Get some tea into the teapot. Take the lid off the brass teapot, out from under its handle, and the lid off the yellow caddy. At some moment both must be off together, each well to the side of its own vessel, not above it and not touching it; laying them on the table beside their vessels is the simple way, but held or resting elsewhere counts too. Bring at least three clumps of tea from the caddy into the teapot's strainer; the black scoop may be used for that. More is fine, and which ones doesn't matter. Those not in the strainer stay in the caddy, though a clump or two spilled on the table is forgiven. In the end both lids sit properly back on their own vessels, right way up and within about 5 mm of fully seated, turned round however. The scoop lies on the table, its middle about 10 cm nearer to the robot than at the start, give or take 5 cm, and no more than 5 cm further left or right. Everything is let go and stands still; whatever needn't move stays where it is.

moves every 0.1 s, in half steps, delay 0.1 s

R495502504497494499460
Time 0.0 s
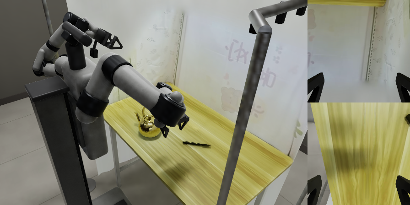C534 R520698465501600500581499559089e510609391 L452625554564561547439503579089e360646531

R492504507497490497460
R480506520491476493460
R475506529487466488478
R462508542485454484494e521486571
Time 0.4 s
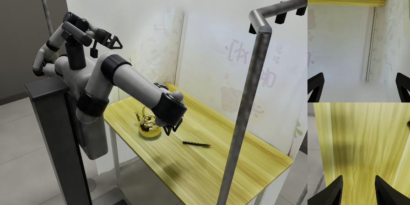C534 R517699467505600496574500568035e511609395 L452625554564561547439503579089e360646531

R462506546486448480500e521478584
R463502555488442475500
R462502557490442474500
R455506551490442474500
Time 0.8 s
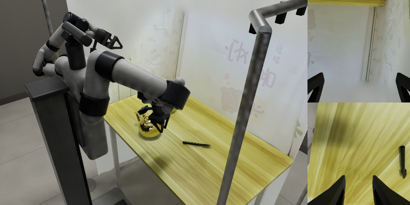C534 R507701477523597491540499592032e515607413 L452625554564561547439503579089e360646531

R455508549492444473500
R458506552496444472500
R457506550498444473500
R455506551500444472500
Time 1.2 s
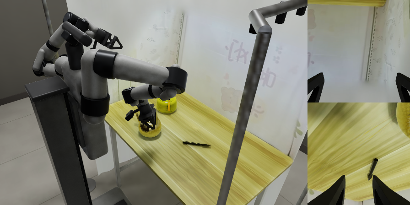C534 R499703485540592498506499600032e515606430 L452625554564561547439503579089e360646531

R457508550502444471500
R456510553506442472500
R457510555509444473500
R461510560512444474500
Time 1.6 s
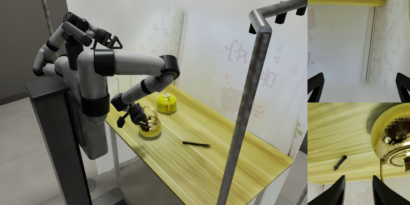C534 R489706496554582521463500593032e509606451 L452625554564561547439503579089e360646531

R463510565514442475500
R478510560514450480500
R492514548511460483500
R508516522507476489500e527536464
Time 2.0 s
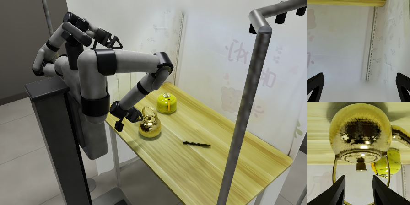C534 R483707509551570550432498573032e506609458 L452625554564561547439503579089e360646531

R516510509503486492500e520520469
R513506499500494496500
R508502503
hold
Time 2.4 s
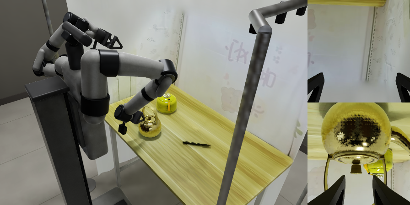C534 R485709510551568553428500569032e509612454 L452625554564561547439503579089e360646531

hold
hold
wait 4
R508504505
R518508513
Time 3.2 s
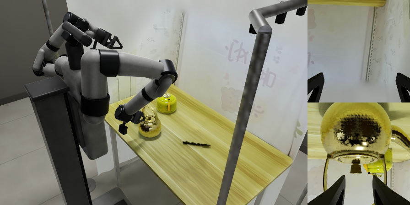C534 R485709510551567554427500569032e509613454 L452625554564561547439503579089e360646531

R533518526500498500500e518522468
R546526532e521530460
R545522524
R532514518
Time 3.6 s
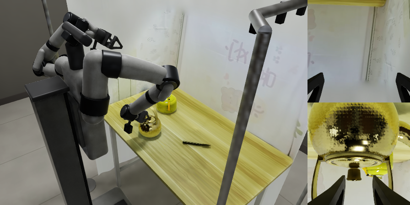C534 R493713517551567555426501567032e512617449 L452625554564561547439503579089e360646531

R516506515e509518479
R510504509e512522474
R507506497
R504504494
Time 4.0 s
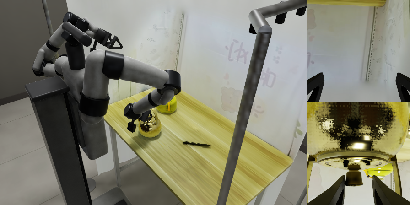C534 R494714520549567555426499567032e513619446 L452625554564561547439503579089e360646531

R503500497500502500468
R503500497500500500468
R501500497500500500483
R502500499500502500483
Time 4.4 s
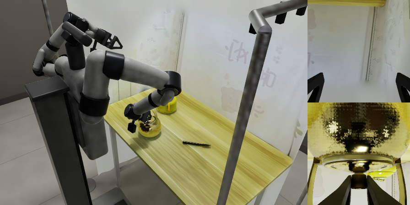C534 R495714519549567555426499567018e513619445 L452625554564561547439503579089e360646531

R500500500500500500483
R499496498
R500490500
R502484499
R500482500e509500478
R503486501e507504478
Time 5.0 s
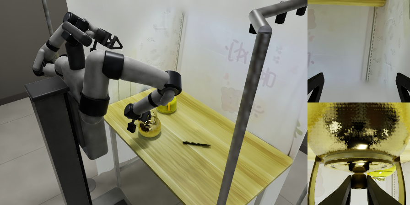C534 R494712519549567555425500566018e514619444 L452625554564561547439503579089e360646531

R504494500
R498502494
R499502496
R499502496
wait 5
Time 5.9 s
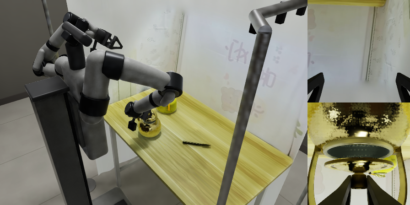C534 R495710520549567555426499567018e514619442 L452625554564561547439503579089e360646531

R492498490
R484496480
R473482457
R470468439e508494454
R487466415e510486426
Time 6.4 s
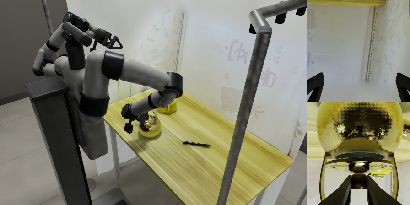C534 R489708510548568555425500566018e515617437 L452625554564561547439503579089e360646531

R511474400500506500490
R543500392499510498490
R567508412503512497490e495484403
R590530427503514497490e493502402
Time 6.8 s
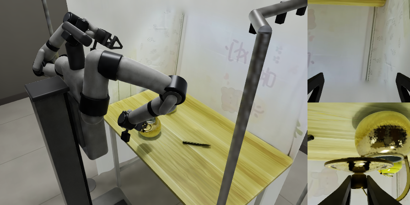C534 R492707492550568553428500569018e516614424 L452625554564561547439503579089e360646531

R600556426500516500490
R600570430500514500490
R598568444502512499490
R583560449502506499490e489532449
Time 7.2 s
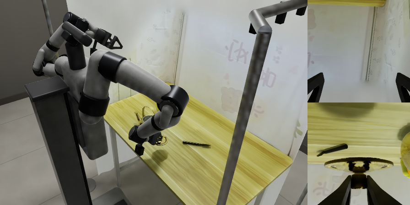C534 R511717478555567549434500575018e514616410 L452625554564561547439503579089e360646531

R570552452e488530445
R541536455
R523524464
R509506490
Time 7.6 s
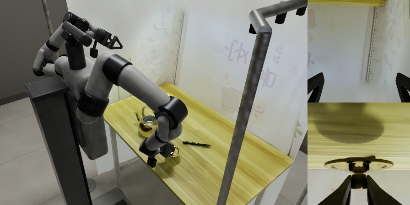C534 R524726469557567547436500577018e513620403 L452625554564561547439503579089e360646531

R506502500e495506487
R503500503e496506489
hold
R498498505
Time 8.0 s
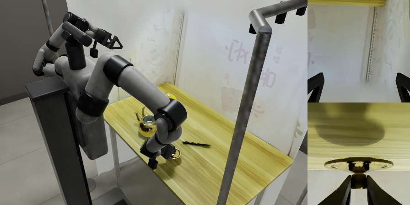C534 R525727468557567547436501577018e512621401 L452625554564561547439503579089e360646531

R498498505
R500496504
hold
hold
hold
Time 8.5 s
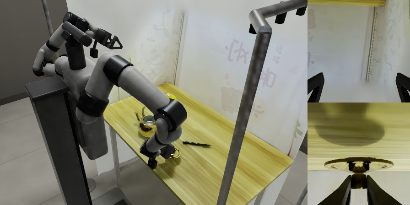C534 R524727468557567548436500577018e512621401 L452625554564561547439503579089e360646531

hold
L500512496497502503460
L500524494493504505460
L499554485485508510465
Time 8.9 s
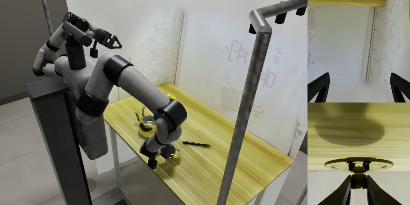C534 R524727468557567548436500576018e512621401 L452626554563562546439504579054e360647531

L500578477480510514486
L500602466473514519500
L499614464467516521500
L498614462465514522500
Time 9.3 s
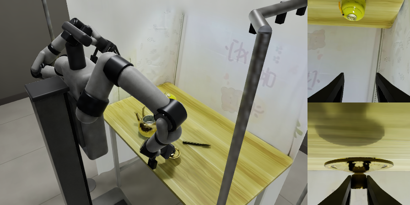C534 R524727468557567548436500576018e512621401 L452644549558576528445512583039e358649528

L498608462467512519500
L500600461466510517500
L502596461464508513500
L504584460465504509500
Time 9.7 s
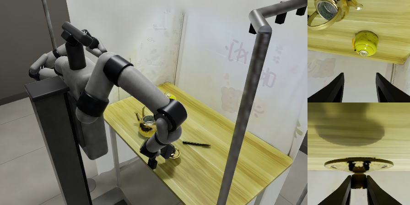C534 R524727468557567548436500576018e512621401 L453665542550586503449527582039e356651526

L504576460464502507500
L507564463462498502500
L509556462461494498500e501536480
L511546468462488495500e503548469
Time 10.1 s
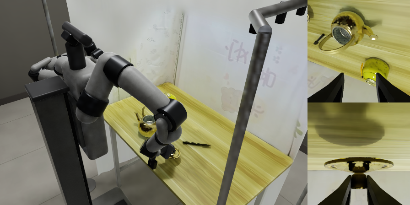C534 R524727468557567548436500576018e512621401 L454678534548586482448544573039e356654525

L515538473465484492500
L523530481466480485500
L526528479463478482500
L537522490464474479500
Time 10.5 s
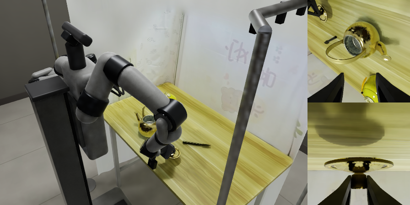C534 R524727468557567548436500576018e512621401 L458687528558573465446567550039e357665516

L546518502466470479500e529570436
L559510527472464476500e548580435
L575500551477456474500
L586492574484456476500
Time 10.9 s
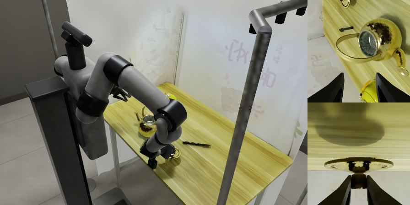C534 R524727468557567548436500576018e512621401 L467690529574558464448582525039e363676507

L592488580490460478500
L597482592496460484500
L597480592498462488500e595544503
L600480590502464493500e602536510
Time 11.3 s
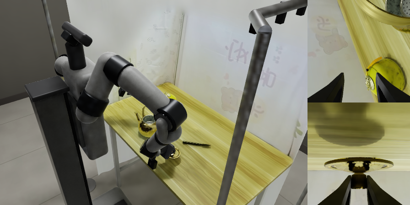C534 R524727468557567548436500576018e512621401 L488688547588545487455589505039e379686505

L602482590501466497500
L604484576502468506500
L608492570503466514500
L599500546499472526500
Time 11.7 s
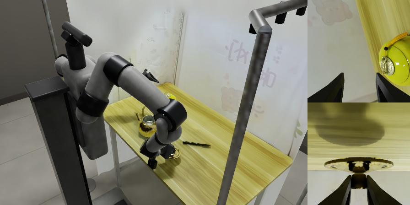C534 R524727468557567548436500576018e512621401 L509687563586549509451587495039e398689509

L583508533494476536500
L557516526492482548500
L538522522488486554500
L518524525487490556500
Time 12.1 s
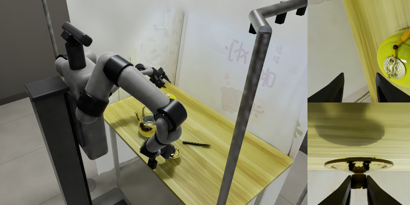C534 R524727468557567548436500576018e512621401 L521693568563576516426565481039e415686517

L508524522485496557500
L497524527483496558500
L495522526483496558500
L495518521487498550500e510374627
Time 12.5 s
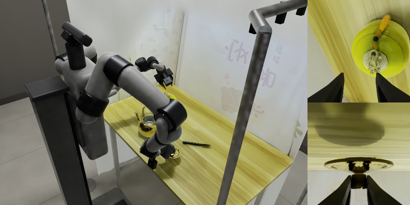C534 R524727468557567548436500576018e512621401 L522700571526596504407526473039e426673530

L480512538494500545500
L481500546499496530500
L491498521499498520500e520436531
L499500503497500510500
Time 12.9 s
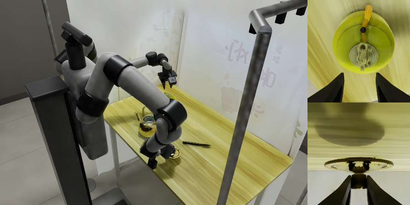C534 R524727468557567548436500576018e512621401 L519702575503600501404503473039e430656545

L497502503
L497498510
L498500505
L497502503
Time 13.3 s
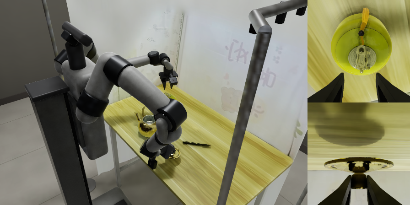C534 R524727468557567548436500576018e512621401 L519703575500600500404500473039e431653546

L497502503
L497500503
L497500503
hold
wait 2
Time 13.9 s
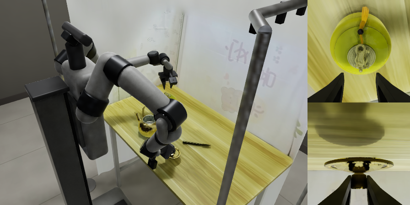C534 R524727468557567548436500576018e512621401 L519703575500600500404500473039e431653546

hold
L500508500
L498518501500498500500
L496536501500496500500
L492554501500494500500e496488506
L491552499e497480510
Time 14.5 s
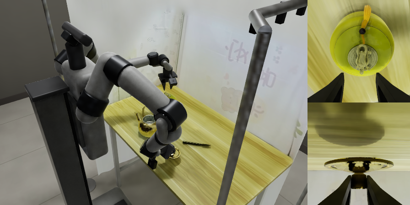C534 R524727468557567548436500576018e512621401 L519708576502600500405502469039e431653546

L491536499
L501510508
L503508501
L503506497e504482505
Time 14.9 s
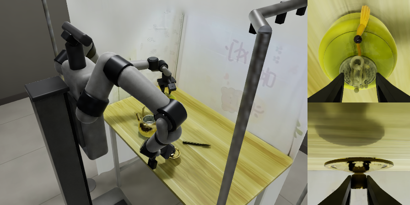C534 R524727468557567548436500576018e512621401 L517714576501600500405501469039e430651547

L503504497e505482507
L501496497501502502460
L499498503500500500460
L498502501500500500475
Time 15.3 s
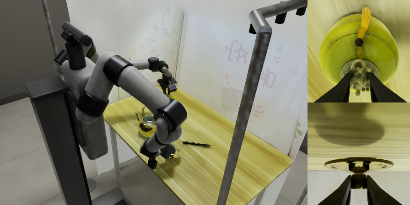C534 R524727468557567548436500576018e512621401 L518714576501600500405501470013e431650547

L498502501501500502487
L500500500501502502487
L497502499500502500487
L499494498
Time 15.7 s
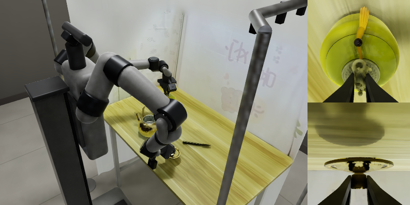C534 R524727468557567548436500576018e512621401 L518714576501600500405501469013e431649547

L500486500
L499478503
L498472501e497468514
L500476500e500468511
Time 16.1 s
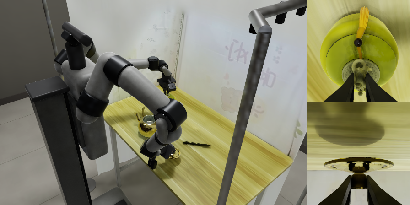C534 R524727468557567548436500576018e512621401 L517713575500600499405499470013e430648548

L506482504
L506492504
L504496499
L506496498
